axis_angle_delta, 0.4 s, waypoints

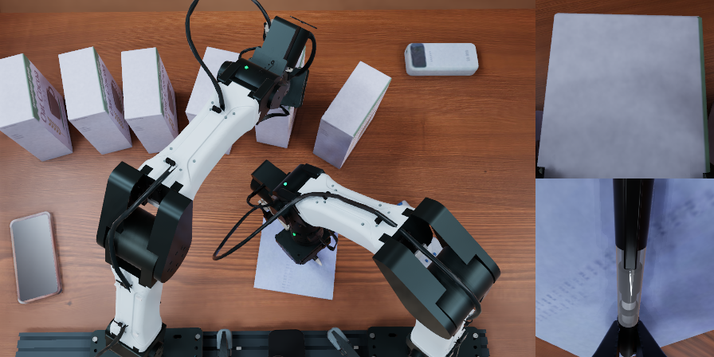R 177 -51 27, -21 -12 -97, 64 -77 -4, 10. L 477 4 150, 54 -15 -83, -25 -97 1, 61. Camera 33 26 911, 31 0 -95, -1 -100 -1

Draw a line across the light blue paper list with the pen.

right position: -0.3 -0.9 -0.4; rotation: -0.93 -0.34 0.17 2.8; gripper: 0.0
left position: -0.3 0.2 -0.1; rotation: 0.95 0.28 0.11 0.5; gripper: 2.0
